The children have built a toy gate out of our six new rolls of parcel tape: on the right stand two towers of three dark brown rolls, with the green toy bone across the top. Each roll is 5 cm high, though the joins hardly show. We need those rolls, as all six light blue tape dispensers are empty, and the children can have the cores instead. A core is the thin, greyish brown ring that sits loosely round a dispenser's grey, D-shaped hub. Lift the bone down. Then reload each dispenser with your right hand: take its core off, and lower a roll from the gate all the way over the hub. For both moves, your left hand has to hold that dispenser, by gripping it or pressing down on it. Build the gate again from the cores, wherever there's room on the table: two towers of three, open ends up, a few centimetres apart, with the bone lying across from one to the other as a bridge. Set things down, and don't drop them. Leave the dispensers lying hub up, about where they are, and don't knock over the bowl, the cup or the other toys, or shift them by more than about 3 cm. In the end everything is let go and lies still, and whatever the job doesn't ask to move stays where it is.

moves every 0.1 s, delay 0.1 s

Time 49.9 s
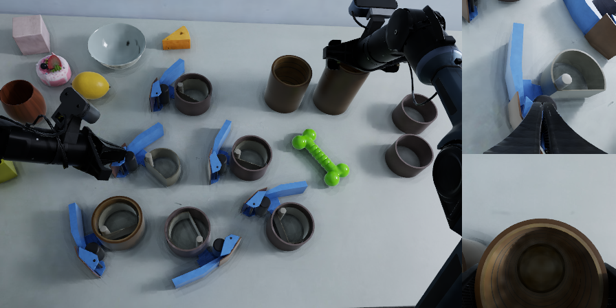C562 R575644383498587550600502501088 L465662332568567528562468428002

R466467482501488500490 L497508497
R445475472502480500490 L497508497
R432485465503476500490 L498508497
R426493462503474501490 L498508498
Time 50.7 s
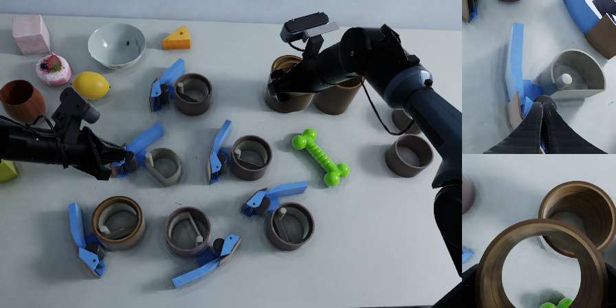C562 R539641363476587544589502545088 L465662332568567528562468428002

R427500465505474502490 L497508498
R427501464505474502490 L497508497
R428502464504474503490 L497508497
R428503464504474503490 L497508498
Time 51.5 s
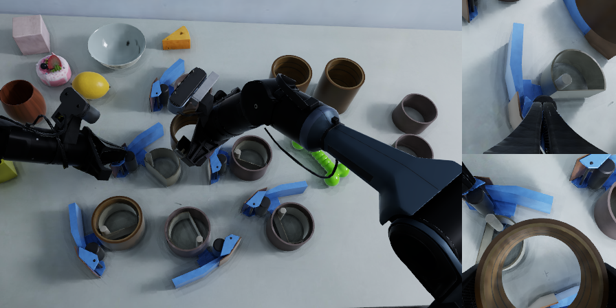C562 R492649336452584525548502588088 L465662332568567528562468428002

R460508484502487503490 L497508497
R479503493502494503490 L497508498
R490496501502498503490 L498508497
R495491503 L497508497
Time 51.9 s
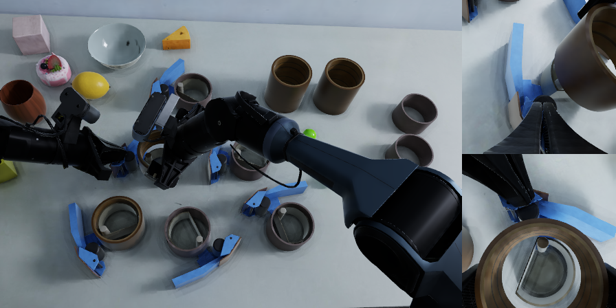C562 R480654329448583518534501594088 L465662332568567528562468428002

R497492502 L497508497
R497492502 L497508497
R498492502 L497508497
R498493502 L497508498
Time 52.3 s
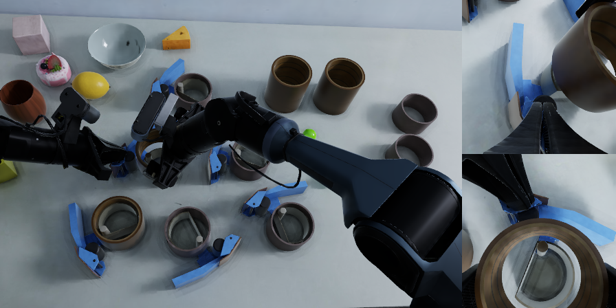C562 R479654329447583518534501594088 L465662332568567528562468428002

R498493502 L498508497
R499495501 L498508497
R500497501 L497508497
L497508497
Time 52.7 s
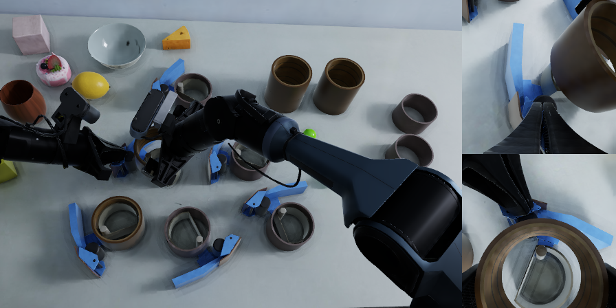C562 R478653330446582519534501594088 L465662332568567528562468428002

L497508498
L497508497
L498508497
L497508497
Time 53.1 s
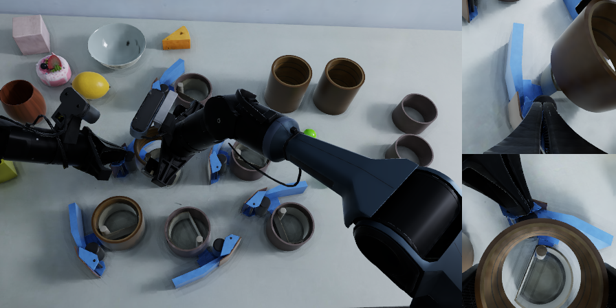C562 R479652330446582519534501594088 L465662332568567528562468428002

L497508497
R501501498 L497508498
R503504497 L497508498
R503508497 L497508497
R503513498 L497508497
R504513499 L497508498
R505511499 L497508498
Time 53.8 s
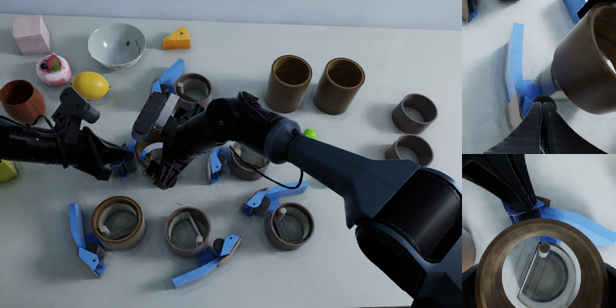C562 R479653329445582518533501594088 L465662332568567528562468428002

R506510499 L498508497
R506509499 L498508497
R504511499 L497508497
R503514500 L497508497
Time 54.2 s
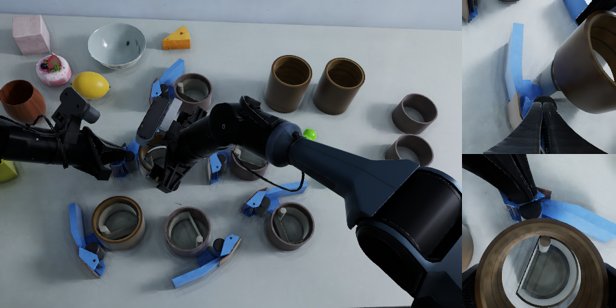C562 R480656328445582518533502594088 L465662332568567528562468428002

R501520501499501498490 L497508498
R499525501499501497490 L497508498
R498528502498501496490 L497508497
R498528501498500496490 L497508497
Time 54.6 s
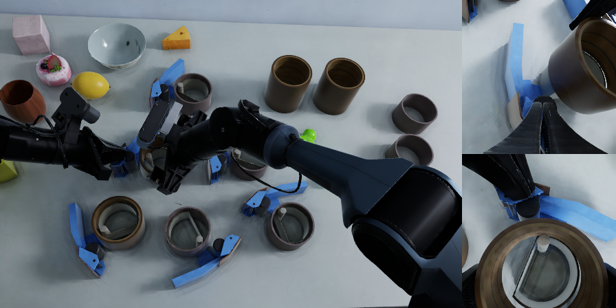C562 R480659329446582519534501594088 L465662332569567528562468428002

R498526500498500495490 L497508498
R498522500499500496490 L497508497
R499515500499500497490 L497508497
R500511499 L497508497
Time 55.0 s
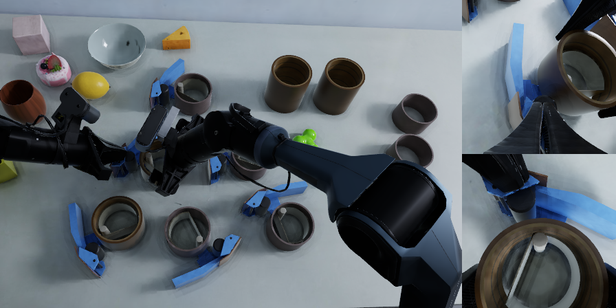C562 R479664330448584518535502594088 L465662332569567529562468428002

R500508499 L497508497
R500508499 L497508497
R500508499 L497508497
R500507499 L497508497
R500506499 L497508497
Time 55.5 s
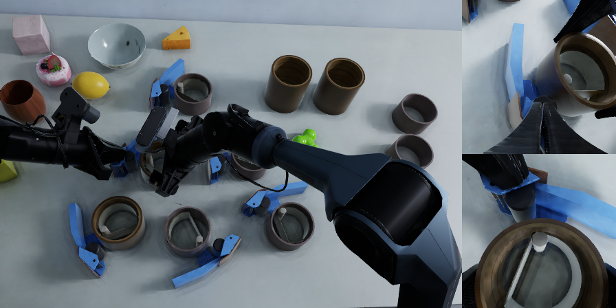C562 R479665330448584517535502594088 L465662332568567529562468428002

R500504499 L497508497
R500503499 L497508497
R500502499 L497508497
L497508497
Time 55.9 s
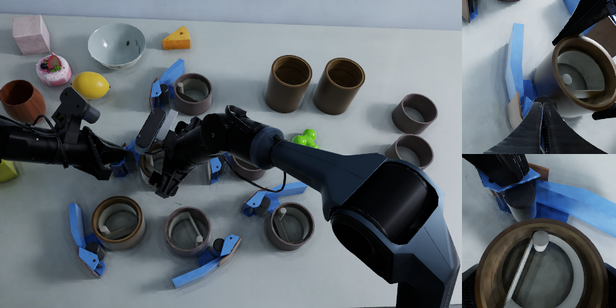C562 R479667330449584517534502594088 L465662332568567529562468428002

L497508497
L497508497
R501500500500500500514 L497508497
R500500500500500500513 L497508497
R500500500500500500509 L497508497
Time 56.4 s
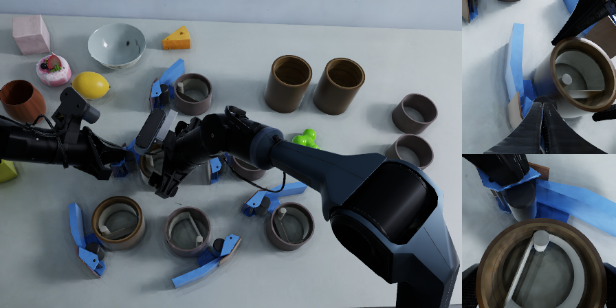C562 R479667330449584517534501594094 L465662332568567529562468428002

L497508497
L497508497
L497508497
R501487499 L497497497
R501474499 L497485497
R502458502 L498470502499501501500
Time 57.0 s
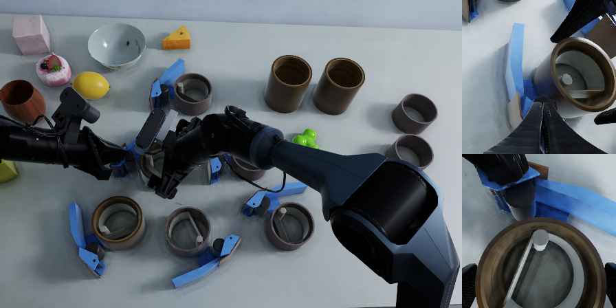C562 R480666330450585517535502594099 L465662332568568528562467429002

R502446507500501501500 L500456507502502501500
R511457529501506502500 L509461529507504500500
R521473550501510502500 L515475547510507500500
R529488567501513502500 L520489560511509500500
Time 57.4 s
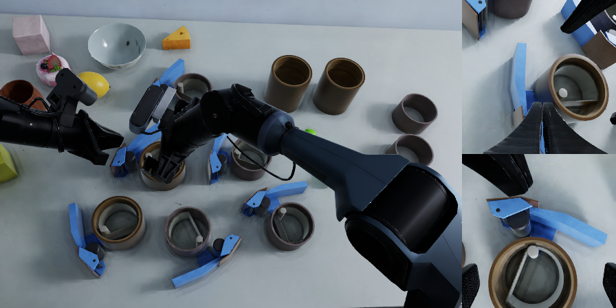C562 R480652335449584520537501593099 L465654338567568529562470427002

R532498573500514502500 L520498564511509499500
R531503571499514502500 L520500562511509499500
R530503569499514502500 L520499560512509498500
R524502556500511502500 L517497549510508498500
